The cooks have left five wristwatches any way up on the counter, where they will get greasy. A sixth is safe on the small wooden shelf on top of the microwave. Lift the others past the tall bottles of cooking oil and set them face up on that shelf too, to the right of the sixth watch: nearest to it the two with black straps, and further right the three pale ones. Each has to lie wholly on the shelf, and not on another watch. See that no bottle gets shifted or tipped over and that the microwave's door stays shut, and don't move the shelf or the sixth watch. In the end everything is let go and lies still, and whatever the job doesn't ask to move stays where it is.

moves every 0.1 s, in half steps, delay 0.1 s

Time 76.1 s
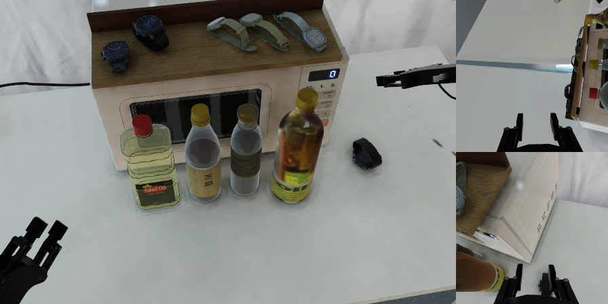C553 R573654403452567557585520548038e638612289 L449633321552456573520589540040e400611208

R505542480497500492500
R511558481498502488500
R510576473496502485500
R507550481497502492500
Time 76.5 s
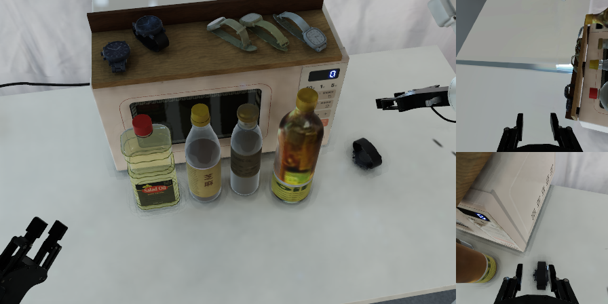C553 R575666398460572557588513546038e640615287 L449633321552456573520589540040e400611208

R505548482495500491500
R508560483496500487500
R507570481494500485500
R502548484495500489500
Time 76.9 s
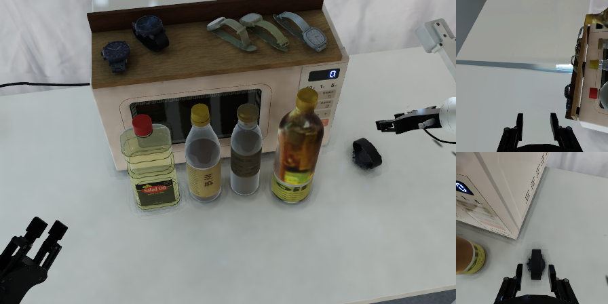C553 R577675396465575555589508545038e640616286 L449633321552456573520589540040e400611208

R499538494497500492500
R498538498497500492500
R498538498495500493500
R500530500497500493500
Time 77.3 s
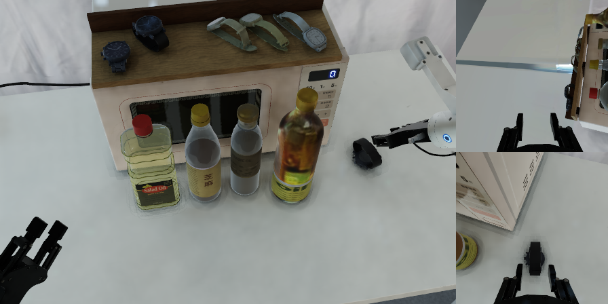C553 R576683395470579554589503545038e638619287 L449633321552456573520589540040e400611208

R500526500
R500522498497500495500
R502520498
R500516500499500496500
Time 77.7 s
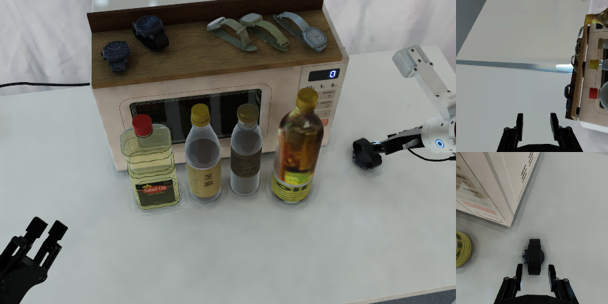C553 R577687395472580552589502545038e636620288 L449633321552456573520589540040e400611208

R502516502
R500516500499500496500
R502512498
R500506498
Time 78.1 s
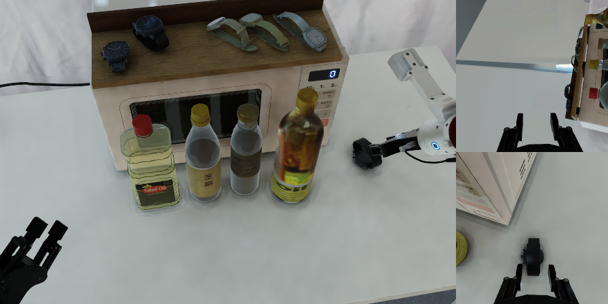C553 R576690395474581552589500545038e635620289 L449633321552456573520589540040e400611208

R502504500
R502504500
hold
hold
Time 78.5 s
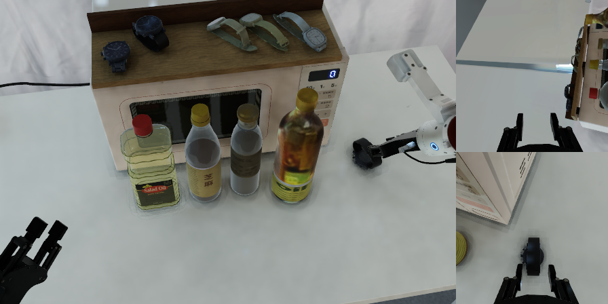C553 R577690395474582552589500545038e635620289 L449633321552456573520589540040e400611208

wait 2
R498504502502500500500
R495510505504498501500
R495512503
R496514501
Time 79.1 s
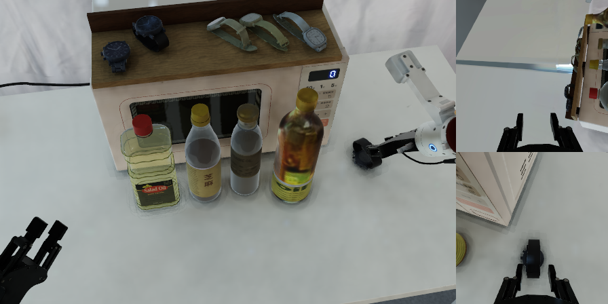C553 R576691396474581553589499545038e634621289 L449633321552456573520589540040e400611208

R495512505502500502500
R495512505
R497514504
R495514505
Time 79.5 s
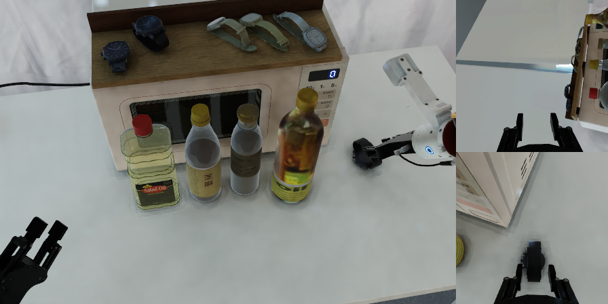C553 R575693397473580554589499546038e633622290 L449633321552456573520589540040e400611208

R497512506502500500500
R497512506
R497514506
R495512505
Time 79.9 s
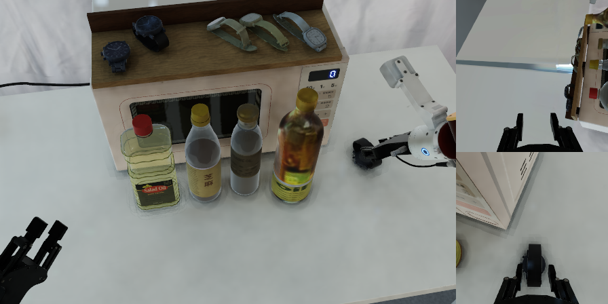C553 R575695398473580554589499546038e632622290 L449633321552456573520589540040e400611208

R497510506
R497510508
R497510506
R497508508
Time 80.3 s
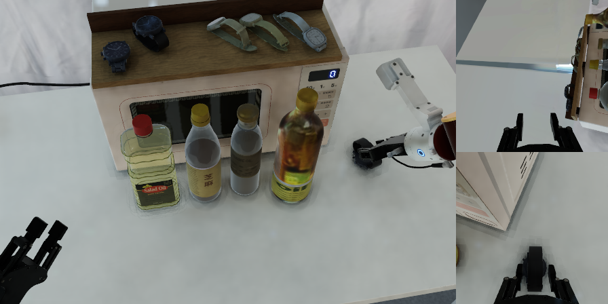C553 R574697399473580554589499546038e630623291 L449633321552456573520589540040e400611208

R497510508
R497508508
R497504504
hold
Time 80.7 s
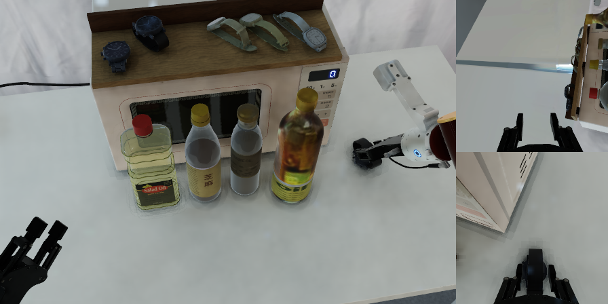C553 R573699400473580554589499546038e629624292 L449633321552456573520589540040e400611208

hold
hold
R500498502502500500462
R500500502500500500462
R500500500500500500475
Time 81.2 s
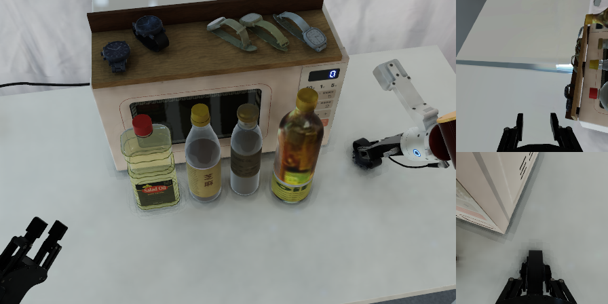C553 R573699401473579554589499546024e629624292 L449633321552456573520589540040e400611208

R500500498500500500478
R500500498500500500478
R500500500500500500478
hold
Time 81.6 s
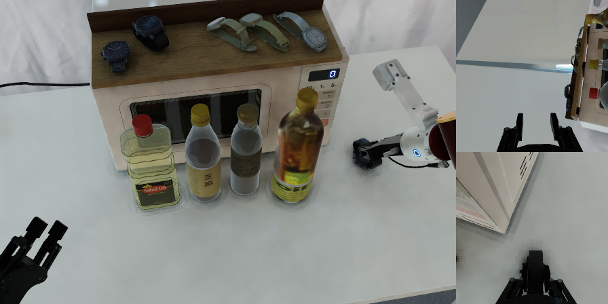C553 R573699400473579554589499546023e629624292 L449633321552456573520589540040e400611208

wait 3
R498470498497498508490 L504498503492504487500
R499440494496498516490 L507496505486508472500
R502448502501500510490 L508496501491506480500
R497456493497498518490 L510500501491508480500
R487454476491496533490 L510498503486510472500
